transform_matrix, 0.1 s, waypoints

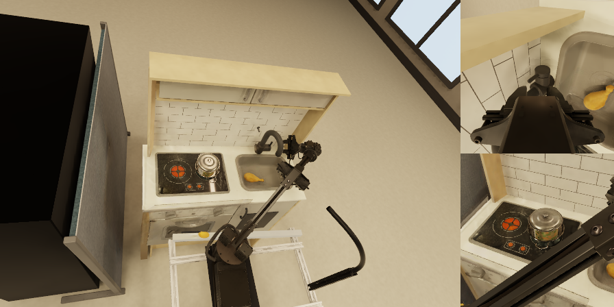R 420 -284 171, 59 36 -73, -77 -5 -64, 29. Camera -218 234 968, 57 -27 -78, -11 -96 25
matrix: 0.263 -0.766 0.586 0.420 -0.933 -0.046 0.358 -0.284 -0.248 -0.641 -0.727 0.171; gripper: 0.029

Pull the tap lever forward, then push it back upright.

done
